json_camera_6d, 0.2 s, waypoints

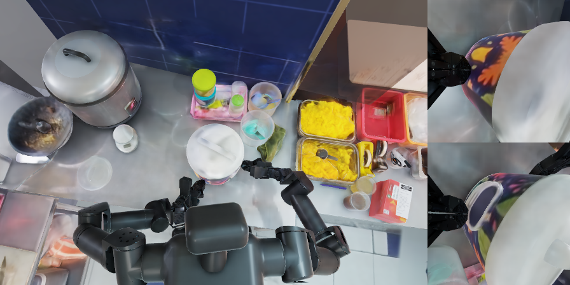R 148 111 1404, -62 -13 78, 14 -99 -5, 0. L -56 198 1375, 37 -37 85, 93 21 -31, 0. Camera 1452, 1 -31 -95
{"right": {"position": [0.148, 0.111, 1.404], "rotation": [-0.774, -0.075, -0.629, 0.138, -0.989, -0.051], "gripper": 0.000}, "left": {"position": [-0.056, 0.198, 1.375], "rotation": [0.061, -0.907, -0.418, 0.927, 0.207, -0.313], "gripper": 0.000}}

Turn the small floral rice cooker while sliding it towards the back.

{"right": {"position": [0.128, 0.115, 1.391], "rotation": [-0.748, -0.110, -0.655, 0.177, -0.983, -0.038], "gripper": 0.000}, "left": {"position": [-0.067, 0.179, 1.371], "rotation": [0.097, -0.885, -0.456, 0.919, 0.255, -0.299], "gripper": 0.000}}
